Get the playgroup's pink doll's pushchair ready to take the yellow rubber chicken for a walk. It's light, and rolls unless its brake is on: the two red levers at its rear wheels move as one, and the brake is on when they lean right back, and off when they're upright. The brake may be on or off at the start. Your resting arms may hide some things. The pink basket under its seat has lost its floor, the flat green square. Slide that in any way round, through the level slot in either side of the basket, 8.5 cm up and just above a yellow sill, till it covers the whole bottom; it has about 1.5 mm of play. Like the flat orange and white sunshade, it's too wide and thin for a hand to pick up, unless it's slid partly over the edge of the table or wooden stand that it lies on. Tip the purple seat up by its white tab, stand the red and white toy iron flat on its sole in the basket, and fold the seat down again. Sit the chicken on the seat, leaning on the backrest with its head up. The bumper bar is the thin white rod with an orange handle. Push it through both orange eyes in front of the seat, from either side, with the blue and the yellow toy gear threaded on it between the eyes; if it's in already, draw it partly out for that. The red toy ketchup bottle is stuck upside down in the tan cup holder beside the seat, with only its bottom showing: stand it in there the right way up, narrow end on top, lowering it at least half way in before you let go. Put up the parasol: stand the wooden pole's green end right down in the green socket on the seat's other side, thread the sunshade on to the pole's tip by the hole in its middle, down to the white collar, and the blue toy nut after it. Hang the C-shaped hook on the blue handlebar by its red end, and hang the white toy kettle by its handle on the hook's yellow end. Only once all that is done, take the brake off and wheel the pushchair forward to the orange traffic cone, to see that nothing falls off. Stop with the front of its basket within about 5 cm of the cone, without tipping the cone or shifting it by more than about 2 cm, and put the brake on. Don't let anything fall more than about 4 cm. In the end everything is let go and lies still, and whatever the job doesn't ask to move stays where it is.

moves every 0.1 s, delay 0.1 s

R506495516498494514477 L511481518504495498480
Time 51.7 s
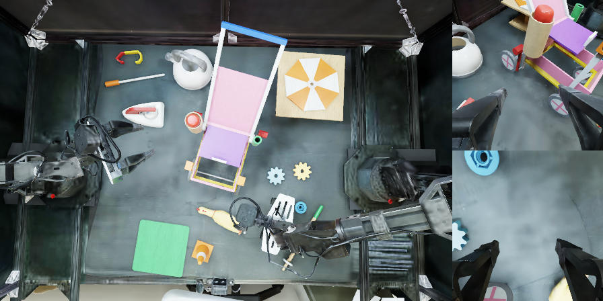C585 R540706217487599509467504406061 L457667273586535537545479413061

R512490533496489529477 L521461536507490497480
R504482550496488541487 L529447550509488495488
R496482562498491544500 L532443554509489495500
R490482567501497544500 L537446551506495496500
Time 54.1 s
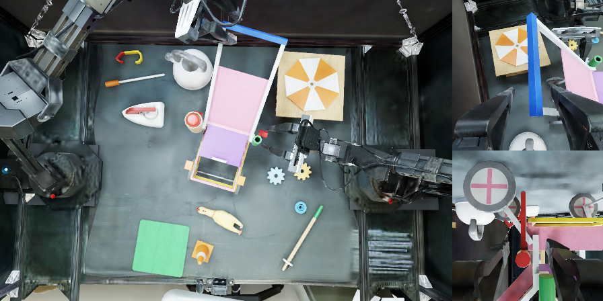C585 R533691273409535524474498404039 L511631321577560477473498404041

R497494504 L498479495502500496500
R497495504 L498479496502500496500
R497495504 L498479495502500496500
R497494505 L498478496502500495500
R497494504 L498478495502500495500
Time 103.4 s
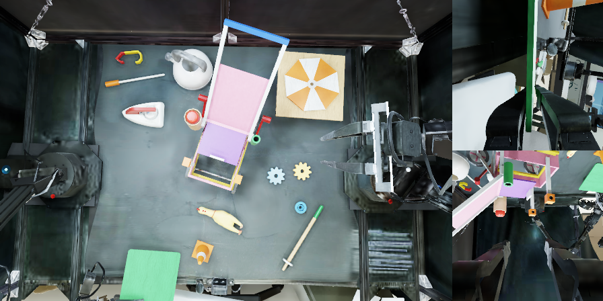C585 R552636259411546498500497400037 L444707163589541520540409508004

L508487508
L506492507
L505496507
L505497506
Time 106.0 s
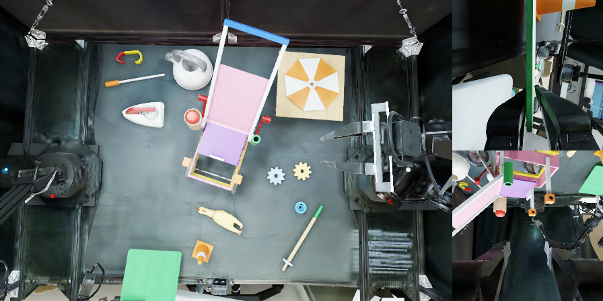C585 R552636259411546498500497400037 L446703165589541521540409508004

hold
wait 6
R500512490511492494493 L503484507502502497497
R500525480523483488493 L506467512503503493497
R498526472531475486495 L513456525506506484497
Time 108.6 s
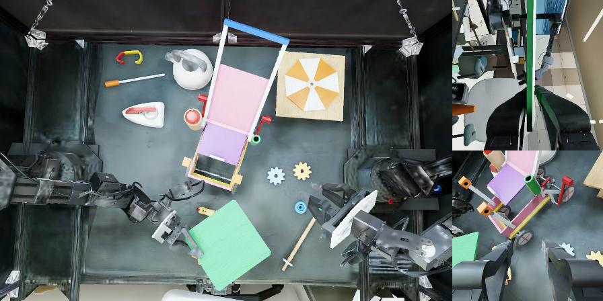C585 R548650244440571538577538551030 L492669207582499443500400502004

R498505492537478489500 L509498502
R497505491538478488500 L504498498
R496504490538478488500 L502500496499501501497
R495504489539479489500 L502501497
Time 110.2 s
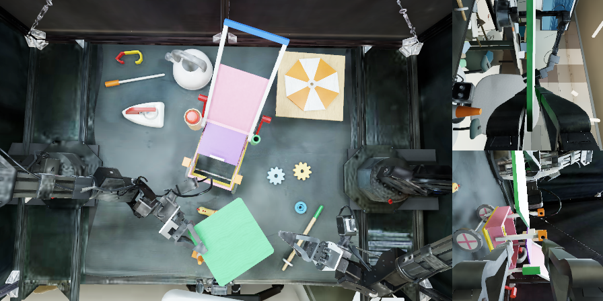C585 R535665211415506552500401511030 L494670208580504440504400499004

R500498492509495501500 L502500498
R501493496504497502500 L502500499
R501492498502499502500 L502500498
R501493498 L502500498
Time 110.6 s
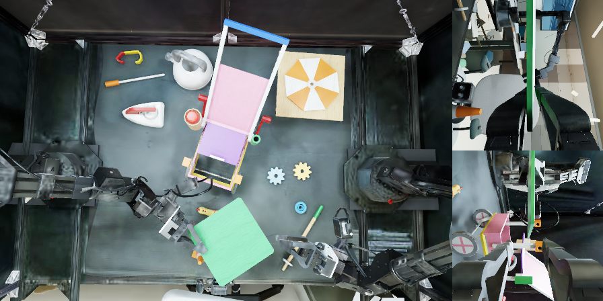C585 R534667208413502549499400502030 L494670208580504440504400499004

R501493498 L502500499
R501493498 L502500499
R501492498 L502500499
R501492498 L502500498
R501493498 L502500498
R501493498 L502501498
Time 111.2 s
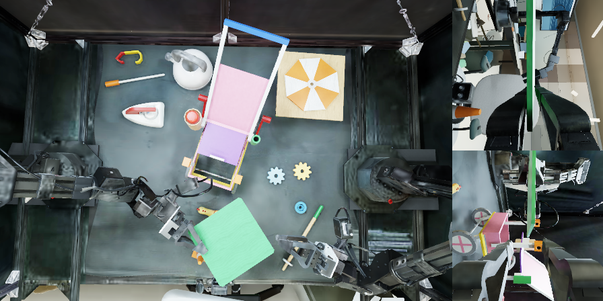C585 R535667208413501549499400500030 L494669208580503440504400499004

R501493498 L502501498
R501494498 L501500498
R501493498 L502501499
R501494498 L502501499
R501495499 L501500498
R501495499 L501501498
R501496500
R501495499 L501501498
R501496499 L501502498
R501495499 L501501498
R501495499
R501495499 L501502499
R501495499
R501496499
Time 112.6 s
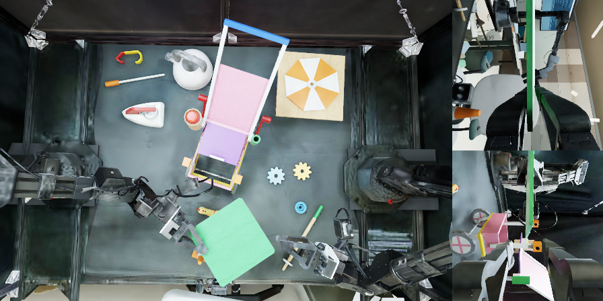C585 R535667208413501549499400500030 L494669208580503440504400499004

R501497499 L500500498
hold
hold
hold
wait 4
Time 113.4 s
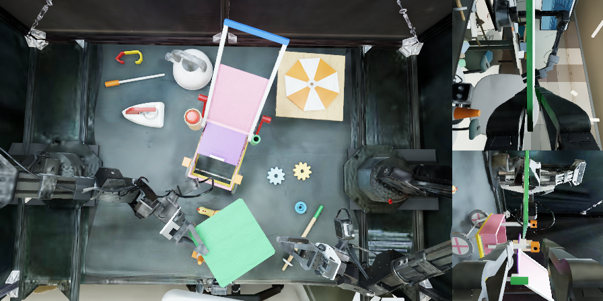C585 R535666207412500548500400500030 L494669208580503440504400500004

hold
R492503500
R483505500501500500500
R477506499
R475507500
R478505499
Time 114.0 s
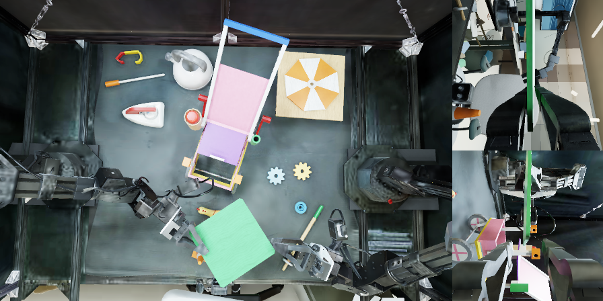C585 R531667206412499547500400499030 L494670208580503440504400500004

R480505500
R486504501
R492502502
R496501502500501499469
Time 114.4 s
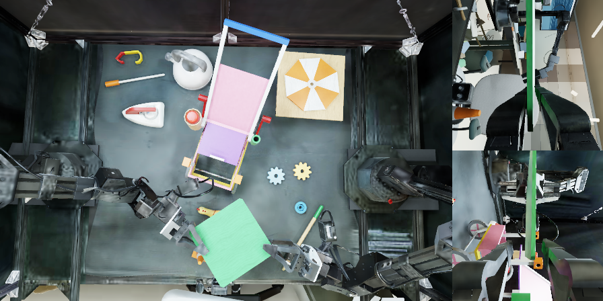C585 R526668205412499547500400499030 L494670208580503440504400500004

R496502502500501499469
R496501502500501500483
R497501502
R497501503
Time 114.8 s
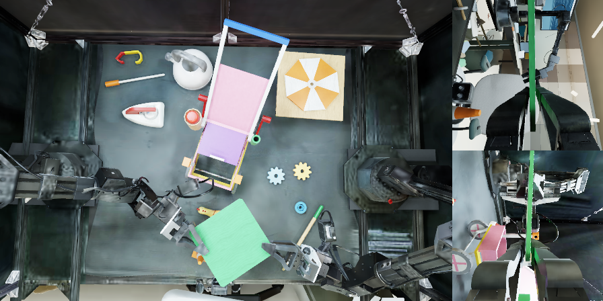C585 R525668205412499547500400499004 L494670207580504440504400500004

R497501502
R497501502
R498500501
R498500501
R498501502
R497501503
R498501503
R498501502
R498501501
R498500502
R497500502
R497501502
R498501502
R497501503
R497501503
R498501502
R498501501
R498501502
R497501503
R497501502
R498501502
R498501502
R497501503
R497501503
R498501502
R498501502
R498501502
R498501502
R497501503 L499501500500500500527
R498501502 L500500501500499500527
R498501502 L500500500500500500520
R498501502 L499502499
R498501502 L498502499
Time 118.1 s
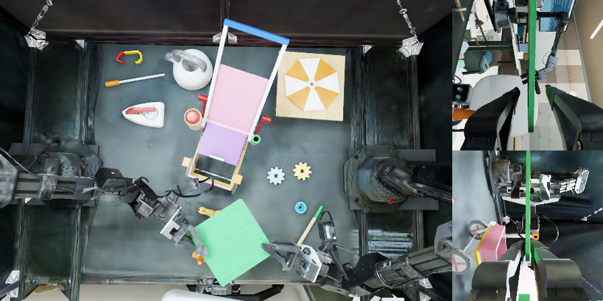C585 R525668205412499547500400499004 L495669208580503440504400500030

R497501502
R498501501
R514502508499503499497 L483500495501500500500
R530504515498505499497 L467499492502500499500
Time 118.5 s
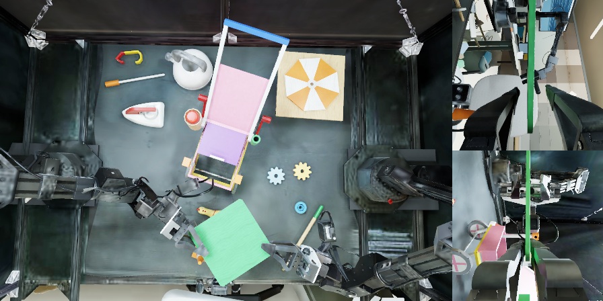C585 R526668205412500548500400499004 L494669208580503441503400500030

R548510515497516498497 L457509507509498493500
R559517510496526496497 L455519525515496488500
R561526513495535494497 L461525546522493483510
R557531519494539493497 L466529561526490482510
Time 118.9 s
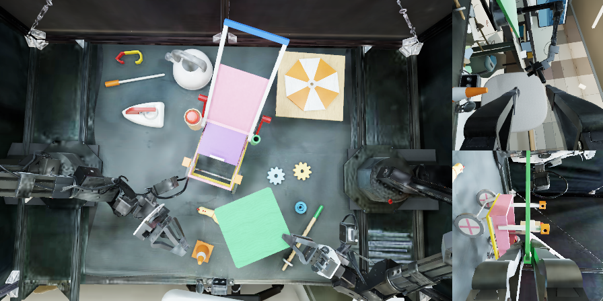C585 R540671211425504566496400502004 L481670211581500442490401487032

R535536537499541496497 L472527567531491483506
R516540550505541499497 L475527567533493486500
R499537554508535501497 L481524568536497489500
R493533550508530502497 L485522568537500491500
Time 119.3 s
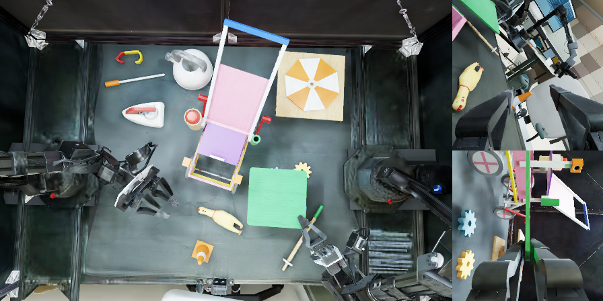C585 R550684223462505592495400504004 L472674234587500450470419449040

R488522531505517502497 L494519563538499492500
R485513518502508501497 L503515557538498491500
R489505508 L510518554538497494500
R495502504 L514520556538494497500
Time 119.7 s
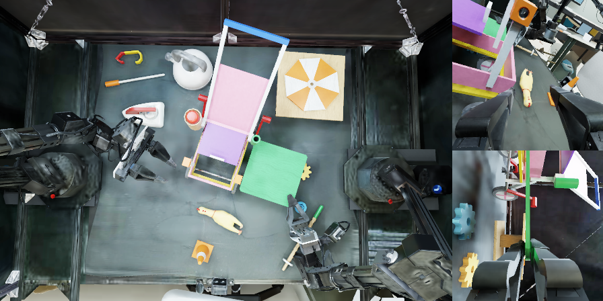C585 R545691234481500598496400499004 L471677255588511454462457418040

R499500502 L519521550533492499500
R501500501 L522521542528493501500
L523517523517495502500
L523514509507497502500
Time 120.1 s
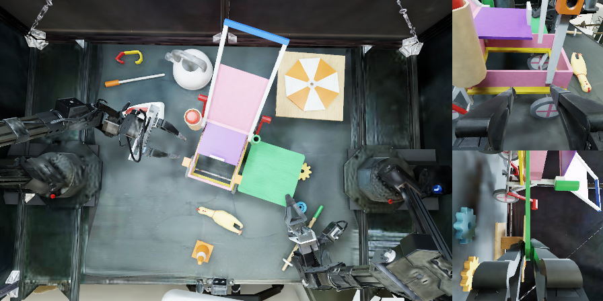C585 R544691234480500598497400499004 L477681269592523467467495406040

L522512497
L521511495
L513509496
L506507498
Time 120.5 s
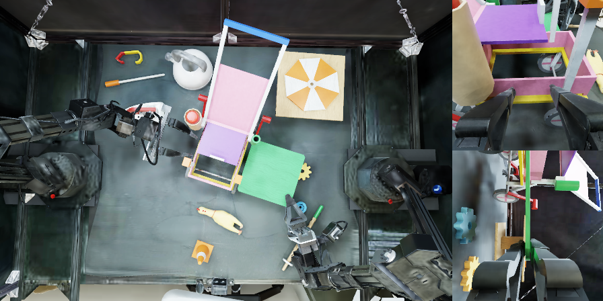C585 R544691234481500598497400499004 L484684269592525469468500405040

L501504500
L500503500
L500503500
L500503500
L500503500
L500503500
L500503500
L500503500
L500503500
L500503500
L500503500
hold
L500503500
L500503500
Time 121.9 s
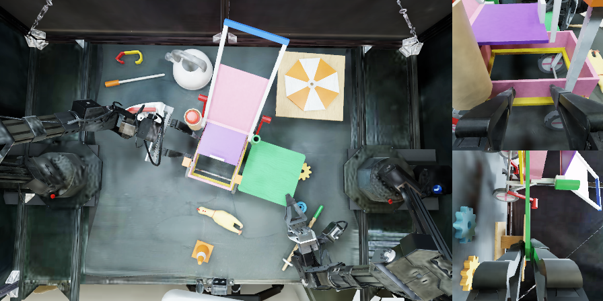C585 R545691234481500598497400499004 L485684269592526469469499405040

hold
hold
R493502504499500501497
R487504506498500502497
R488505506
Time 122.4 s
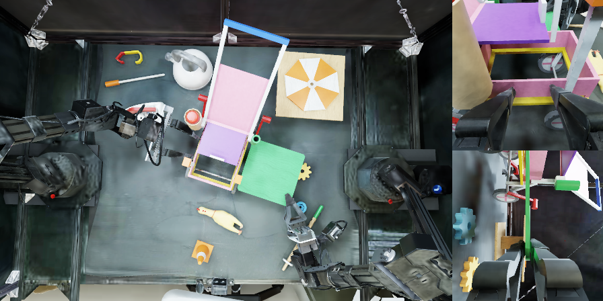C585 R544691235481500598497400499004 L485684269592526470469499405040

R492503502
R496505499
R497508498
R498507498
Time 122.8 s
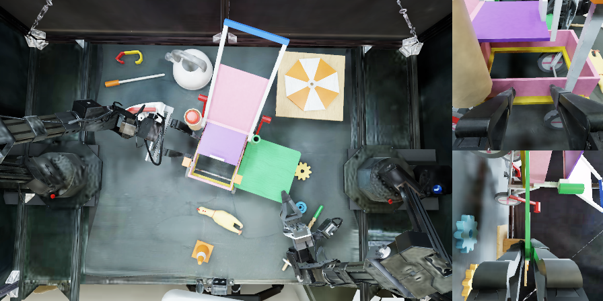C585 R542693236482501598498400500004 L485685269592526470469498405040

R498504499
R498502498
R498502497
R498502497
R498502497
R498501497
R499501498
R499502498
R498501498
R499501498
R499501498
R499501498
R498502498
R499501498
R499501498
R499501498
R499502498
R499501498
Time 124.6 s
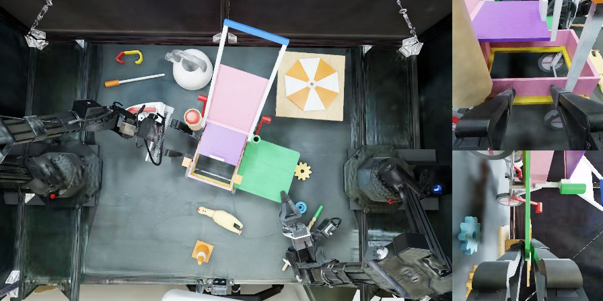C585 R541693236482501598499400501004 L485685269592526470469498405040

R499501498
R499502498
R499501498
R499501498
hold
hold
R499502499
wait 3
R499503498
R499506497500499500497
R498505499
R497503502
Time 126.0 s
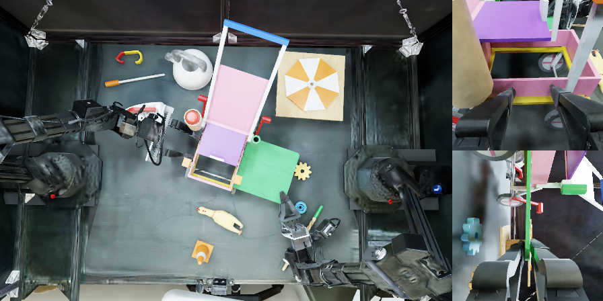C585 R541694236482500598499400500004 L485685269592526469469498405040

R494502503
R491502503
R493501503
R496501502
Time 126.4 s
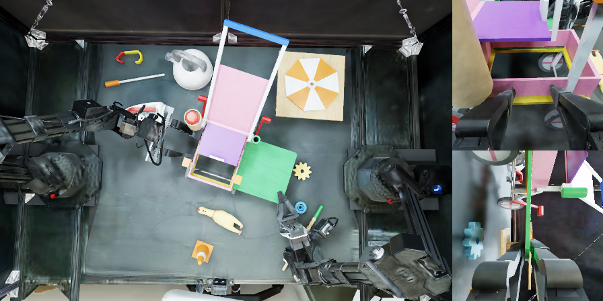C585 R539694236481500598499400500004 L485685269592526469469498405040

hold
R500500500
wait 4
R487501505
R474501510500501500497
R466501514
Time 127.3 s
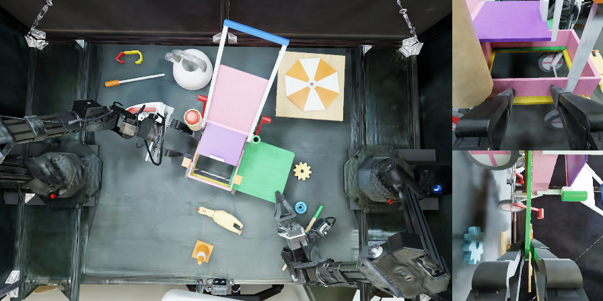C585 R537695236481501598499400501004 L485685269592526469469498405040

R464501514501500502496
R464501513
R464500512
R468501512
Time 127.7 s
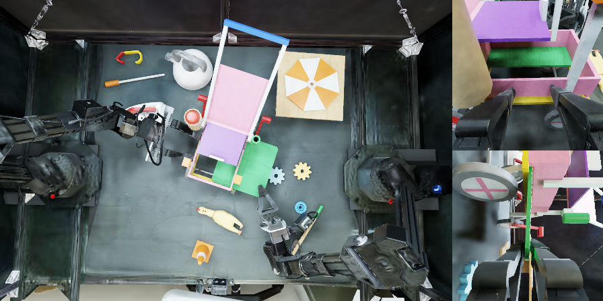C585 R525695240481500598500400500004 L485685269592526469469498405040

R472502511
R482502507500500501514
R491503503499500501511
R496501501499500501508
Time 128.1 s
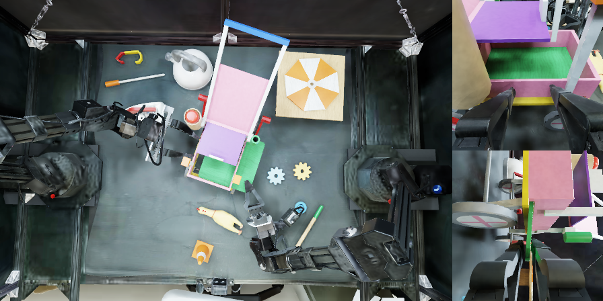C585 R517695243481500598500400500010 L485685269592526469469498405040

R498499500
R499498500
hold
hold
R499498500
R499498500
R499498501
hold
R499498500
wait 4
R511496495500499502500
R523494489500498502500
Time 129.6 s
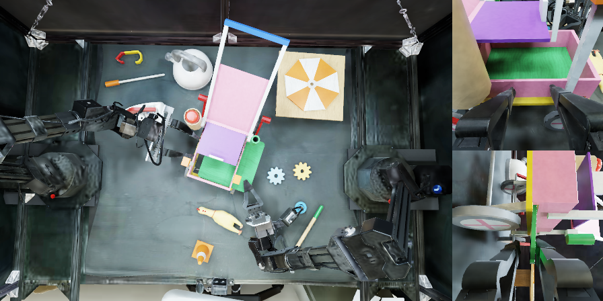C585 R516696244482501598500400501014 L485685269592526469469498405040

R524491483
R519490477500498502500
R511492484500498501485
R506494492500499501485
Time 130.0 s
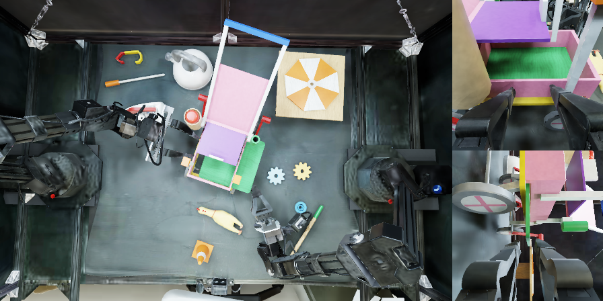C585 R522694239480500598502400501009 L485685269592526469469498405040

R504495498500500501495
R503496499
R503497499
R503497498
R503499500
R503501501501500499500
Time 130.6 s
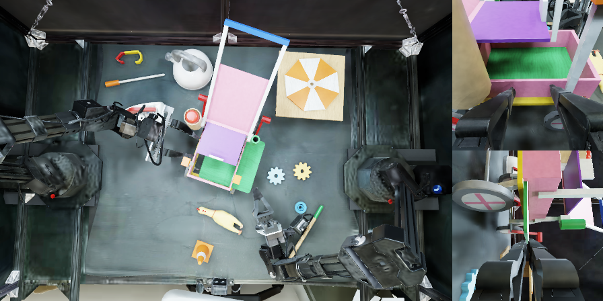C585 R523694238480500598502400501000 L485685269592526469469498405040

R500501502
R497501503
R490501505
R484501507
